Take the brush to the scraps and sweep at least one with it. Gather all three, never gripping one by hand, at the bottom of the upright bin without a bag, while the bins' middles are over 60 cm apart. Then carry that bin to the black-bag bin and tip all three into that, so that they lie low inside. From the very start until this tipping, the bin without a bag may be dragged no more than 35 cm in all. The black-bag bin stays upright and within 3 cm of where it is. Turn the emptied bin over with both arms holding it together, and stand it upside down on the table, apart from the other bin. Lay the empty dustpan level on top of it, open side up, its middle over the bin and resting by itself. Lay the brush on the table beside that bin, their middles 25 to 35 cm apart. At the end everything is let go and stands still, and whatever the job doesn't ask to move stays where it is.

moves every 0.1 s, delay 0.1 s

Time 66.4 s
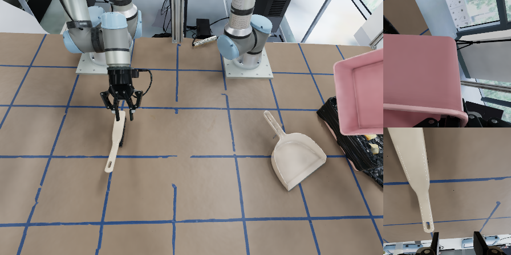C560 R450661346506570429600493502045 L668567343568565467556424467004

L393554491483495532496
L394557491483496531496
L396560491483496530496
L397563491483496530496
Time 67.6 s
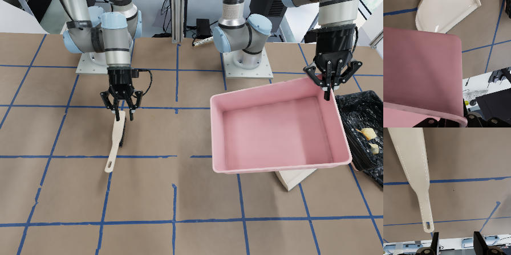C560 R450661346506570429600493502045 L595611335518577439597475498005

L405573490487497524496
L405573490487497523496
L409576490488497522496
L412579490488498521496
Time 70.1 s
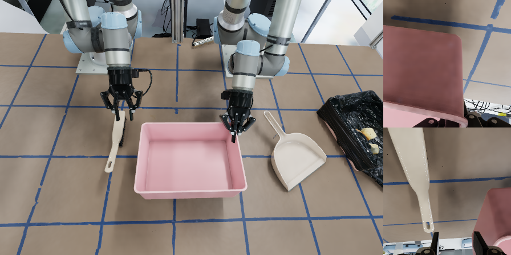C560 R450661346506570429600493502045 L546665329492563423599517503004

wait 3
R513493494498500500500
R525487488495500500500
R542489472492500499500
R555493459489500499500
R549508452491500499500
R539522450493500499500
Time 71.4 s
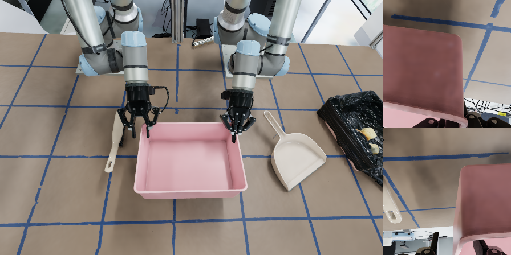C560 R466664330507563422600492503045 L546665329492563423599517503004

R502506493
R501503497
hold
hold
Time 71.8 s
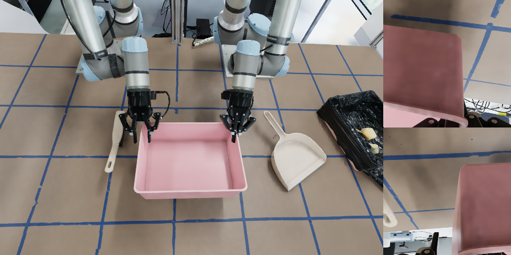C560 R466666327507562422600492503045 L546665329492563423599517503004

hold
hold
hold
R500499501500500500460
R500499501500500500460
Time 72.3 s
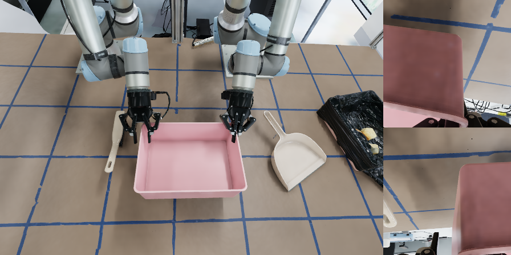C560 R466666327507562422600491503045 L546665329492563423599517503004

R500500501500500500460
R500500500
R500500500500500500468
R500500500500500500483
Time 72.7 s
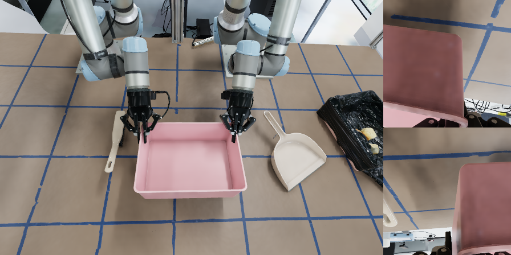C560 R466666328507562422600491503011 L546665329492563423599517503004

R500500499500500500495
R500500499500500500495
R500500499500500500495
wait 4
R499495502505500501495 L500495502505500500496
R499490505511500501495 L500490504511500500496
R499479508521500501495 L500479507521499500496
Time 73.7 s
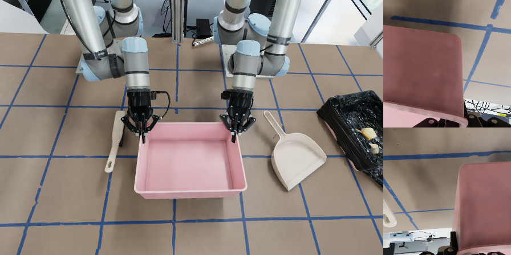C560 R466666327507563423600492503005 L546665330492564424599517504004

R499470511529500501495 L500470510529499501496
R499465514536500501495 L500465513535499501496
R499462516540500501495 L500462515539499501496
R499462517542500501495 L500462517541500502496
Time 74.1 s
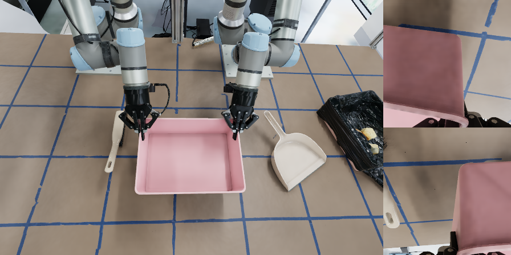C560 R466660329507578438600492501005 L546660331492579439598516508004

R499462518543500501495 L499463518543500502496
R499465519543500501495 L500465518544500502496
R499467519544500501495 L500467519544500502496
R499471520544500501495 L499471519544500501496
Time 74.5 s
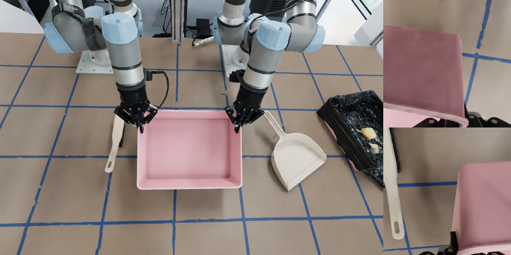C560 R466652332506595469600493499005 L546652334491595470598513513004

R499475521544500501495 L500474520544499501496
R499478522544500501495 L500478521544500501496
R499481523544500501495 L500481522544499501496
R499485525544500501495 L500485523544499501496
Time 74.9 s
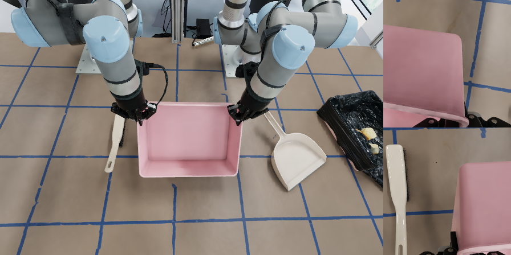C560 R466647336505600501600495497005 L546647338490599502598509517004

R499487526544500501495 L500487524543500501496
R499492527544500501495 L500492525543500501496
R499495527544500501495 L500495526543500501496
R499500527544500501495 L500500526544500501496
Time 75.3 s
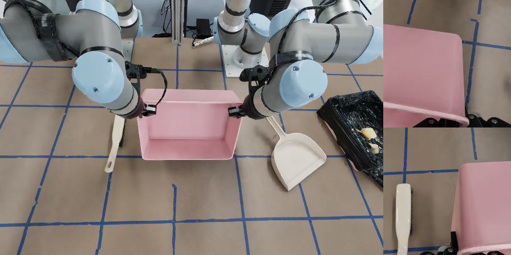C560 R466643342504591541600498495005 L546644345489590542598503520004

R499504527544500501495 L500504525544500501496
R499509526544500501495 L500509525544500501496
R500513526544500501495 L500513524544500501496
R500518525544500501495 L500518524544500501496
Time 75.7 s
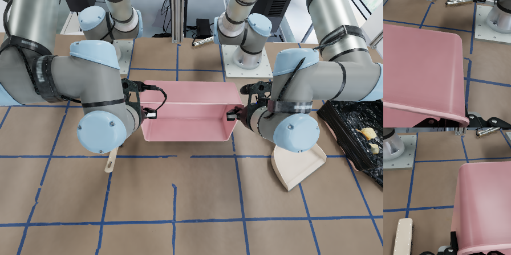C560 R466644349503570571600501495005 L546644351488569571598496520004

R500522525544500501495 L500522523544500501496
R500526525544500501495 L500527523544499501496
R499529525544500501495 L500530524544499501496
R499532526544500501495 L500533525544499501496
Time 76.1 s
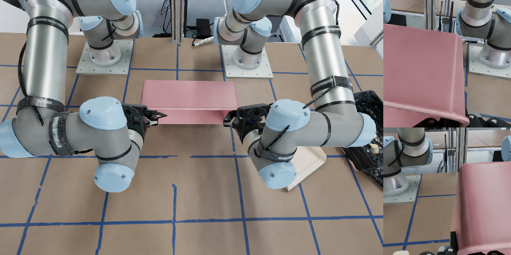C560 R466650355503540592600503496005 L546650357488539591598490517004

R499534528544500501495 L500535527544500501496
R499535523537500501495 L500536521537500501496
R499535517530500501495 L500537516530500501496
R500530511522499500495 L500532510521500501496
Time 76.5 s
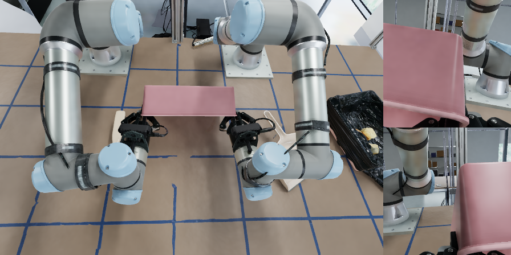C560 R465658361503506600600505497005 L545658363487505599598486513004

R500526506515499500495 L501527506515500501496
R500518504509499500495 L501519503509500500496
R500511502505499500495 L501512502505500500496
R500506501 L501507501
